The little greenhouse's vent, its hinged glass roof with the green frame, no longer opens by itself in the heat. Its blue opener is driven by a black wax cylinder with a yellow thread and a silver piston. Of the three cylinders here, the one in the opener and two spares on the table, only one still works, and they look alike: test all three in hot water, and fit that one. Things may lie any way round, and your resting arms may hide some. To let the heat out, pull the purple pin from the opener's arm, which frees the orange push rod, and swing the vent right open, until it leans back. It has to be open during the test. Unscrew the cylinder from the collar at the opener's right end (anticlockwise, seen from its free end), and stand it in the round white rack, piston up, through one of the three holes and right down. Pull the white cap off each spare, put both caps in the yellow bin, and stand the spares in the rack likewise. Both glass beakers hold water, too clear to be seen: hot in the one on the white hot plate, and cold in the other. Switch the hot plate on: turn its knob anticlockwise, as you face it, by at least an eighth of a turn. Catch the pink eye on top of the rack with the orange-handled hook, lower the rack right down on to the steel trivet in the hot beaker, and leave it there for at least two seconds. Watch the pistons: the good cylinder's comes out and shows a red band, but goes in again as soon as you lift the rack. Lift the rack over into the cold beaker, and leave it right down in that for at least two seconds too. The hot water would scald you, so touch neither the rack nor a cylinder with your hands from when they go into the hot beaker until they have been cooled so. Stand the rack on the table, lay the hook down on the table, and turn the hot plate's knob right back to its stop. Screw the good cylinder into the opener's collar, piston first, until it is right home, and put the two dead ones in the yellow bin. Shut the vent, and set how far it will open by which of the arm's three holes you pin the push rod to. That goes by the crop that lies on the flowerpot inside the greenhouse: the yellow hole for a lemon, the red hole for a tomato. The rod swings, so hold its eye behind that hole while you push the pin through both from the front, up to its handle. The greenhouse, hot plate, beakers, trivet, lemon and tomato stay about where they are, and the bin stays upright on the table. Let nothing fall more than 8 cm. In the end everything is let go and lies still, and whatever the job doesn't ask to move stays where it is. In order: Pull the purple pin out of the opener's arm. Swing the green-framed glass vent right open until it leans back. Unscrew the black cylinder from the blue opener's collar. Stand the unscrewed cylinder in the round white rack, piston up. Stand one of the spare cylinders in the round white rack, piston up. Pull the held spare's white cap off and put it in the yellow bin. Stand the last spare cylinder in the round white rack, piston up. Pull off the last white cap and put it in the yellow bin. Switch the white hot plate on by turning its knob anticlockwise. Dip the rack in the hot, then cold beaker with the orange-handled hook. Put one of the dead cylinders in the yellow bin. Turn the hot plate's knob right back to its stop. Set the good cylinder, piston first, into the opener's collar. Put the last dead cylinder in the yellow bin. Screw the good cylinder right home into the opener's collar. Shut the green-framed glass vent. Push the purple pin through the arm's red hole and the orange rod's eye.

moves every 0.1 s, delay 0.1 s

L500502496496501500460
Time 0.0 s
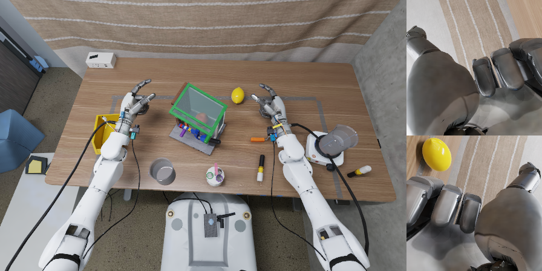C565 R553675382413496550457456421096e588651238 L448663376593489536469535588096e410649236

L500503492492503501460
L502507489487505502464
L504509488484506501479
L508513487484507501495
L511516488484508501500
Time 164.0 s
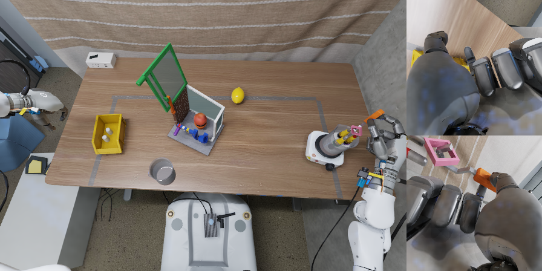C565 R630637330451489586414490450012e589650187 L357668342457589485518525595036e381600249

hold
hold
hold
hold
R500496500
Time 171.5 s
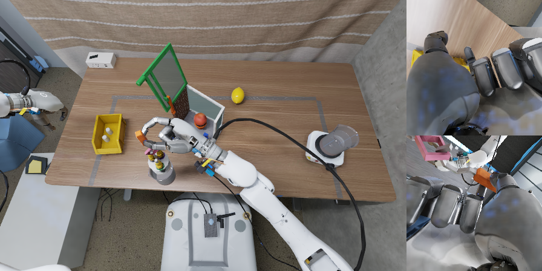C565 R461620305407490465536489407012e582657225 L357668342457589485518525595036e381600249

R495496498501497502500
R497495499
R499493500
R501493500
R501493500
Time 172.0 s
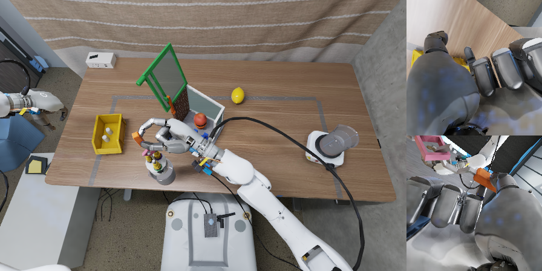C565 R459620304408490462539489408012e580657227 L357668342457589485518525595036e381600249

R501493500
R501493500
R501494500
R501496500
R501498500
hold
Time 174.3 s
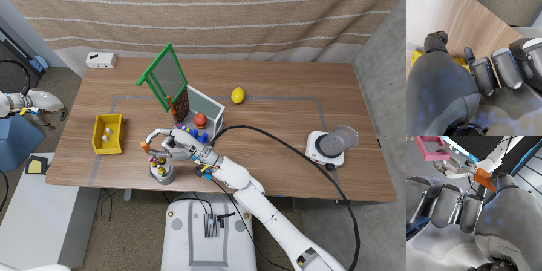C565 R459637305408488463538490408012e578659224 L357668342457589485518525595036e381600249

R498520498
R498516499
R498515498
R498517498
R498515499
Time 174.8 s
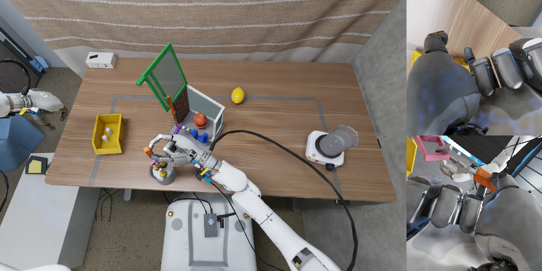C565 R459646304408488463538489408012e575659224 L357668342457589485518525595036e381600249

R498509499
R498508499
R498508498
R498510498
R499509498
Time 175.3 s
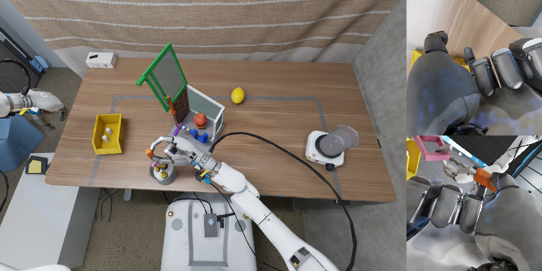C565 R459650304408488463538489408012e574660224 L357668342457589485518525595036e381600249

R499509499
R498509499
R498509499
R498507498
R499505498
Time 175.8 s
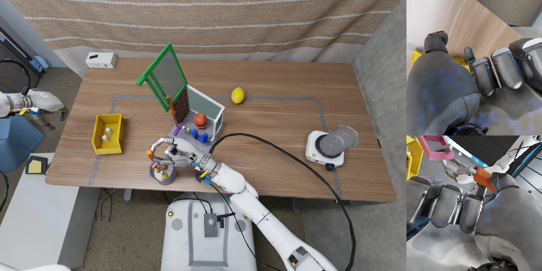C565 R459652304408488463538490408012e573660224 L357668342457589485518525595036e381600249

R499505498
R499505498
R498505498
R499504499
R499503499
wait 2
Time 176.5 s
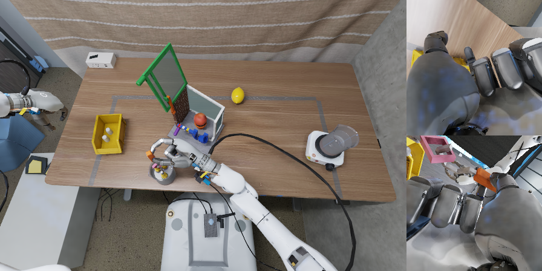C565 R458653304408488463538489408012e573660224 L357668342457589485518525595036e381600249

hold
hold
hold
hold
hold
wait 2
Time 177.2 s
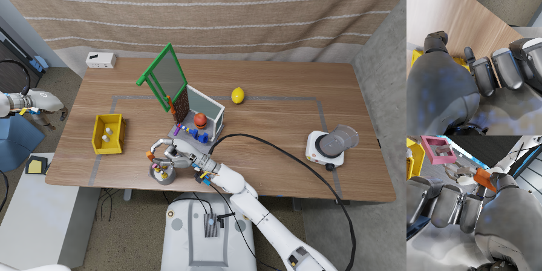C565 R458653304408488463538489408012e573660224 L357668342457589485518525595036e381600249

hold
hold
hold
hold
hold
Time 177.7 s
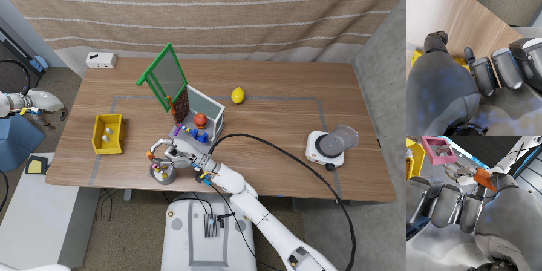C565 R458653304408488463538489408012e573660224 L357668342457589485518525595036e381600249

hold
hold
hold
hold
hold
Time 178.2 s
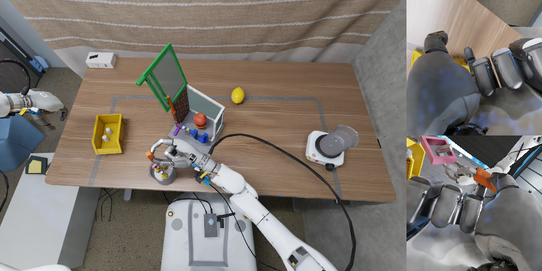C565 R458653304408488463538489408012e573660224 L357668342457589485518525595036e381600249

hold
hold
hold
hold
hold
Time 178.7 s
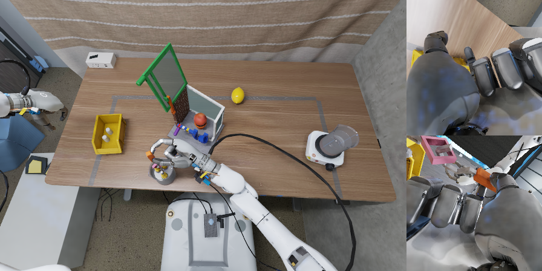C565 R458653304408488463538489408012e573660224 L357668342457589485518525595036e381600249

R500496501
R500492501
R501484500
R502479501
R502473501
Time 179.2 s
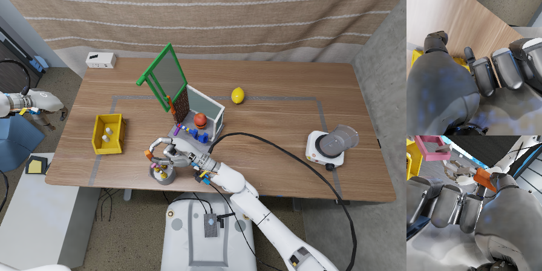C565 R458651304408489463539488409012e574660224 L357668342457589485518525595036e381600249

R502468500
R502465500
R502465500
R502465500
R502465500
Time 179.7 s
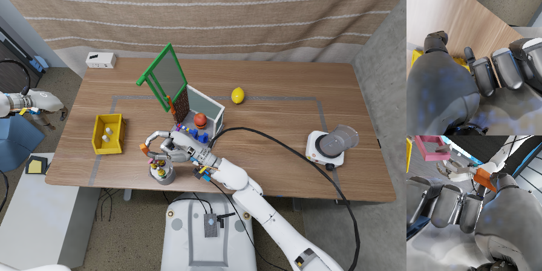C565 R458638304408489463538488409012e577659224 L357668342457589485518525595036e381600249

R502465500
R502464500
R502464500
R502464500
R492467501
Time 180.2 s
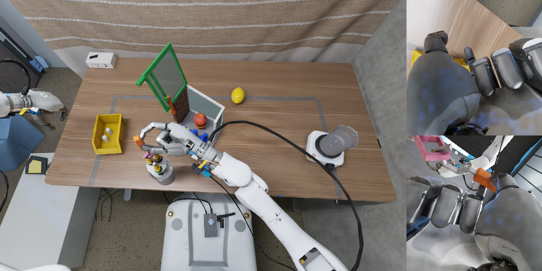C565 R458624304408489463538487409012e578658226 L357668342457589485518525595036e381600249

R483470503
R472477503
R466483502
R469489501
R470496501501500501500
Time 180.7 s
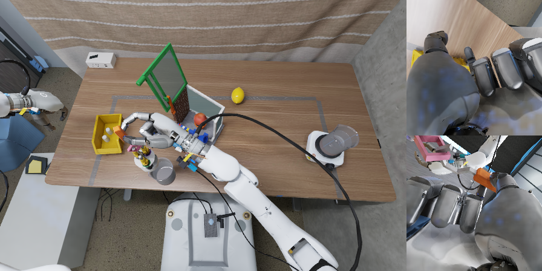C565 R447616306408489463538488408012e571659232 L357668342457589485518525595036e381600249

R467501503
R467503502
R468506501
R468510501
R470511501
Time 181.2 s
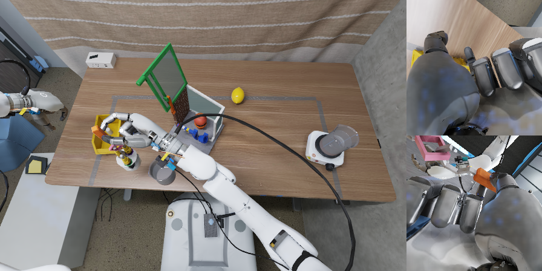C565 R431620308407490464537489408012e560659237 L357668342457589485518525595036e381600249

R472514500500500502500
R473517500
R474518500e482496508
R476519500501500501500e483495508
R477521499
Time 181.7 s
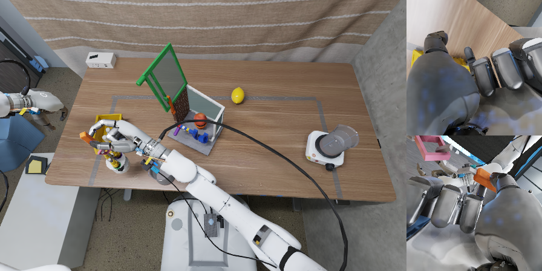C565 R418631309407489464537489408012e550657240 L357668342457589485518525595036e381600249

R484516498
R488515498
R489514498500501501500
R491514498
R494510497
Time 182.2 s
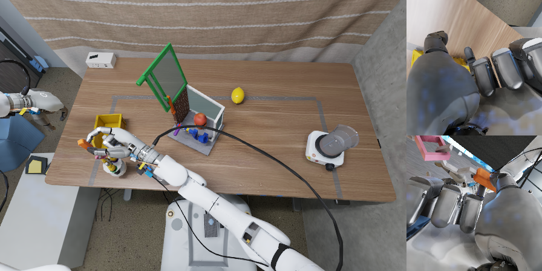C565 R411642308407490465536489407012e543655241 L357668342457589485518525595036e381600249

R496508498501500500500
R496508499502500498500
R496508499503500497500
R496507499502500497500
R497504499
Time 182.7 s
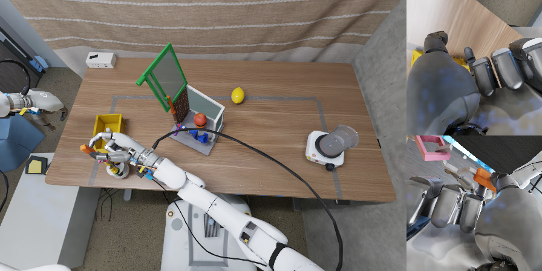C565 R409650307406495465535489407012e541655242 L357668342457589485518525595036e381600249

R498503499502500498500
R498502500502500498500e503498507
R498500500502500498500
R498503499502499497500
R498504498502500498500
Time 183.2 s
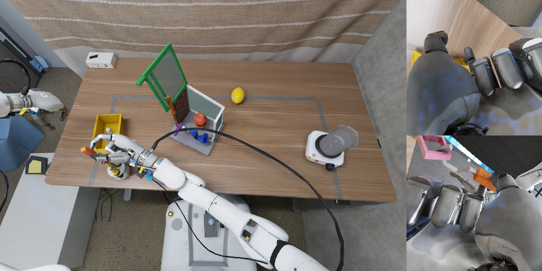C565 R408653307406500465535489407012e542654244 L357668342457589485518525595036e381600249

R498505499502500498500
R499503500
hold
hold
hold
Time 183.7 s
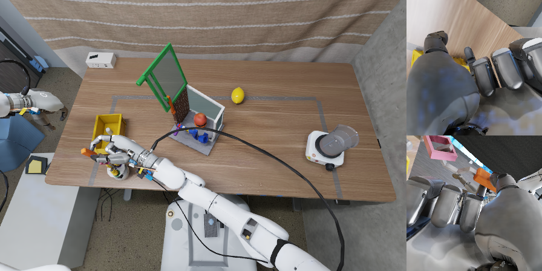C565 R407654307406503465535490407012e542654244 L357668342457589485518525595036e381600248

hold
R499501499500500497500 L503497491501499495493
R497502498501500495500 L507494483502498491493
R496502500502500495500 L510497474502496488500
R496504503502500495500 L517501470502496486500
R498502504502500496500 L509505475500497491500
R497500505502500497500 L511509476500497492500e496498473
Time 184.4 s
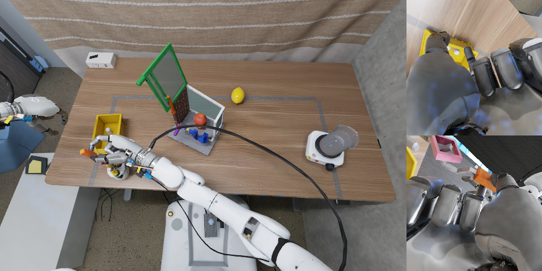C565 R406656307407511465534489406012e543654245 L364665334477597488518516597031e377598237

R495501507 L523507477503497488500e497496467
R495501507501500498500 L520508478502498490500
R495500509 L522509476501497489500
R494499512 L526510474502496487500
R495498512 L524509478502496488500e503539465
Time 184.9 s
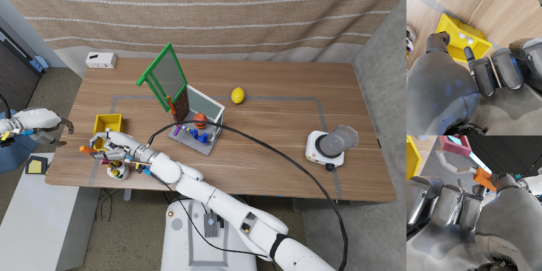C565 R404658311408515465533489406012e542652248 L374667325496600492515509598031e376597224

R508495510501502497500 L524506478503495487500e506546463
R521493508503504494500 L529500484506494485500
R521492505503504496500 L522499488505496488500
R525496505502505495500 L516502487503497490500
R532499507503506492500 L517500488503496489500
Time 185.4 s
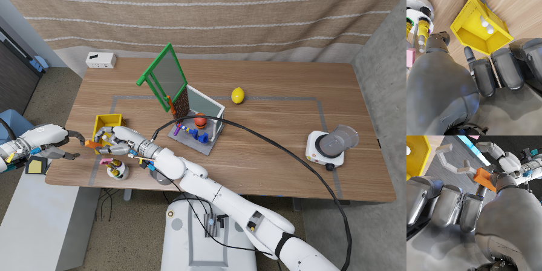C565 R409656315408523470528490405012e548653249 L385670316518598497509501600031e379613208

R538499510504507491500 L518502486503495488500
R524497506502504496500 L511502491502497493500
R523500504501504496500 L509502492502497493500
R530506506502505493500 L510499493503496490500
R537507508503506492500 L511502489502495489500
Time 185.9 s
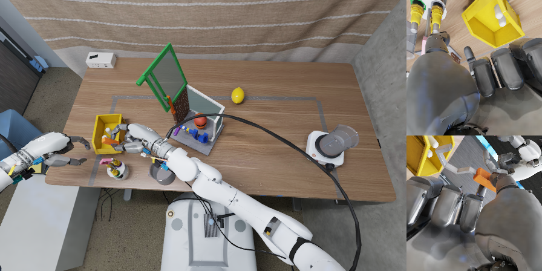C565 R423657318409536480518491402012e559655245 L392670311534594503502496600031e382619200

R523503505501504495500 L507502493501496493500
R523504503501504496500 L505502494501496493500
R530507504502504494500 L504501495502495490500
R537511507501506492500e527498495 L504504493502495488500
R524506505501504495500 L503505494501497493500
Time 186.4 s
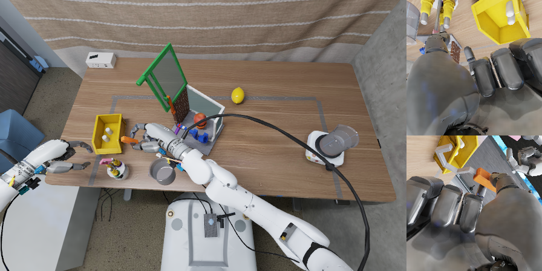C565 R438661321413547488509492401012e570656242 L396670308548587509494493600031e386624194

R522504502501503496500 L501507496500496493500
R529507502501504495500 L500506498501494490500
R537511504501505493500 L498510497500493489500
R524507503501503495500 L499507497500496493500
R523506502501503496500 L500510499500496493500
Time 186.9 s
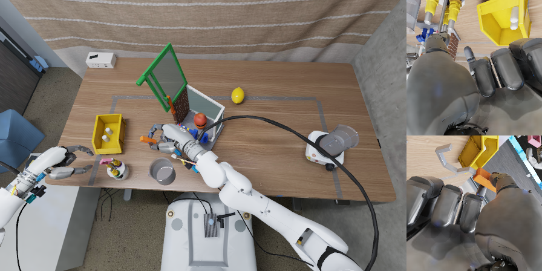C565 R452665323417556495502493400012e579654239 L396674306560579515484494599031e389628192

R530507501501504495500 L500514501500494491500
R538511502500505493500 L499520500499493489500
R524506501500503495500 L500513500499496493500
R523505500500503496500 L503513501499497495500
R530506499500504495500 L505515502499496494500
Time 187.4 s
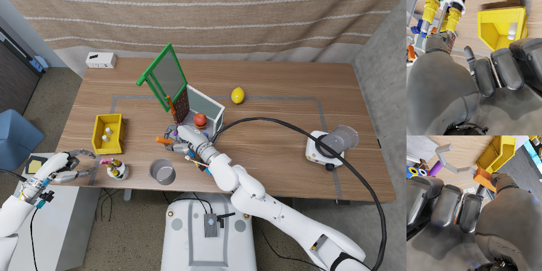C565 R465669324422563500495494400012e588652236 L395680306568571519476497597031e392633192

R538510500500505493500 L506521501499495493500
R524506499501503495500 L504514501499496496500
R524505498501503496500 L503506501
R530506497500504495500
R538508498500505493500
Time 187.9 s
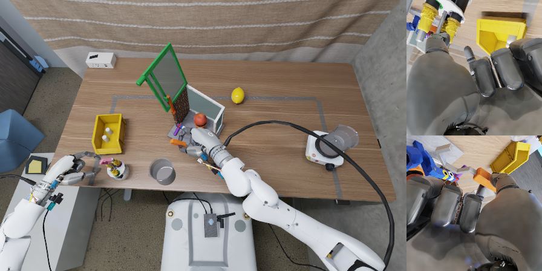C565 R479672323429570505489496401012e595649232 L397685307571566522470500595031e395636192

R524504498500503495500
R524504497500502495500
R530504495499503494500
R538506496499504493500
R523503496500502496500
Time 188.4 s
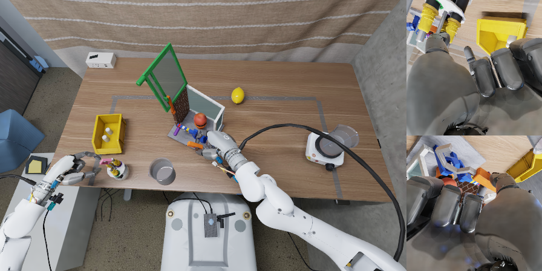C565 R494675322437577508482496402012e604644227 L397685307571566522470500595031e395636192

R524504496500503495500
R531504494499504494500
R537504493499504493500
R524502495500502495500
R524503495500502495500
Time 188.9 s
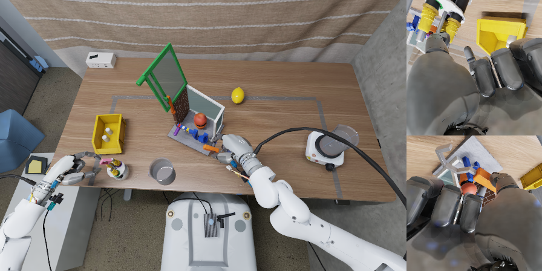C565 R508678320445583510477497403012e611638223 L397685307571566522470500595031e395636192

R530503493499503493500
R537505492499504491500
R522502493499502495500
R522504492499502494500
R530505491499503492500
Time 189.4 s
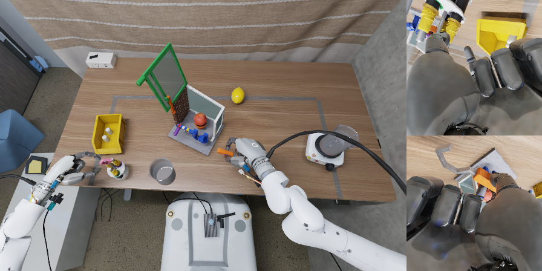C565 R521679316455589511472498404012e617630219 L397685307571566522470500595031e395636192

R535507490498503491500
R522504493498502494500
R521508494498501493500
R526513492498501491500
R532517491497502489500
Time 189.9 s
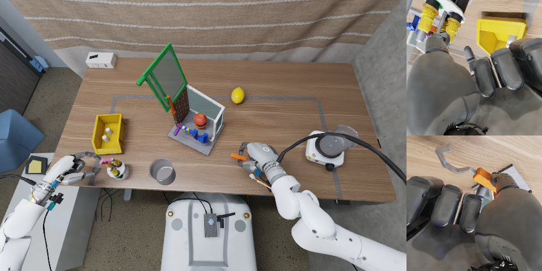C565 R534683313468594510468499405012e621623218 L397685307571566522470500595031e395636192

R519511493498501493500
R514517495497500494500e499503496
R517525496497500492500e497507497
R520533494495501492500
R512521495496500495500
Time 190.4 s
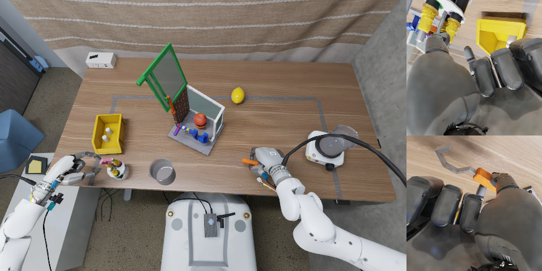C565 R546693311483598506467500406012e622621217 L397685307571566522470500595031e395636192

R508518500498500496500
R507519502499500496500
R505521499498500498500e495511496
R501517499e495511493
R501515499
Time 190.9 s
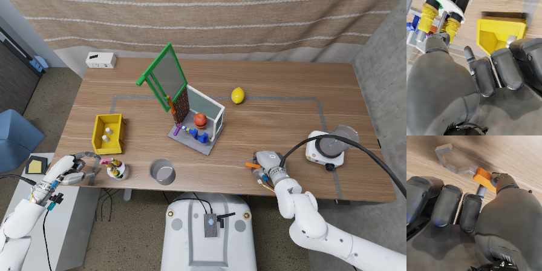C565 R550702310489599503467499406012e621624218 L397685307571566522470500595031e395636192

R500513499
R499508499
R498507498
R499506500
R499508499
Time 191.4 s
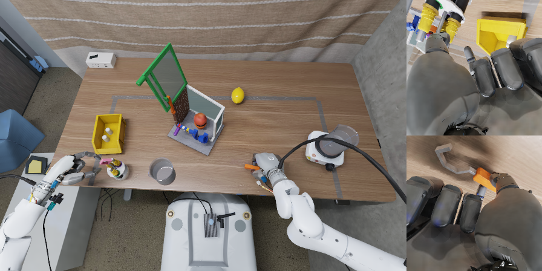C565 R550707310489599502467498406012e620627216 L397685307571566522470500595031e395636192

R499508499
R499508499
R499506499
R499503499500500500525
R498501499500500500525
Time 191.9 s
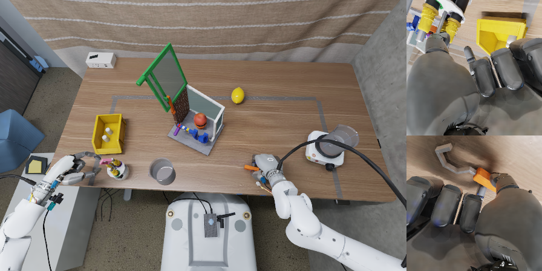C565 R550710310489599502467498406016e619628216 L397685307571566522470500595031e395636192

R498500500500500500511
hold
hold
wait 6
R500489500 L505504501
R500479500 L510508503500501500500
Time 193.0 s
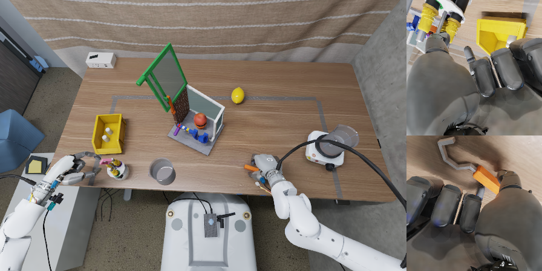C565 R549710310489599502467498406031e619628216 L397686307571567522470500595031e395637192

R501471502 L514510504
R502470502 L514510504501502500500
R505481502504502501512 L514510504
R508493502508505502512 L513510505
R512500502509510502506e491516473 L508506503500501499479
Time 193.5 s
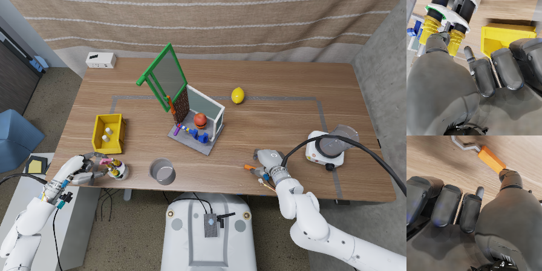C565 R550698311488599507465502406039e621624216 L403691308571567521472499596031e397639193

R513500504511513503500e485524470 L504502501500501499479
R515497508511514504500 L501500501500500500495
R517495511511514503500
R521489517512515503500
R523488517511516503500 L500500500500500500505
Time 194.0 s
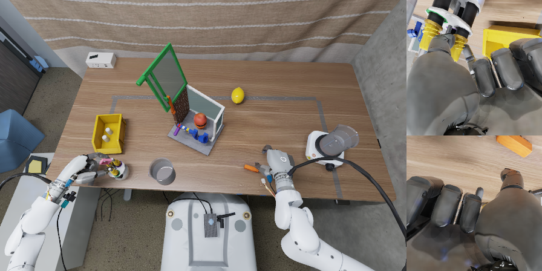C565 R557694317487594531445519419042e614634205 L405692309572567521472500596017e398640194

R529487516511516502500 L500493500
R531488514510515501500e475521481 L500486500
R523493508506510500500e480515485 L499487500
R524497504505510501500 L499490501499500499500
R531495504507512501500 L499490501497500498500
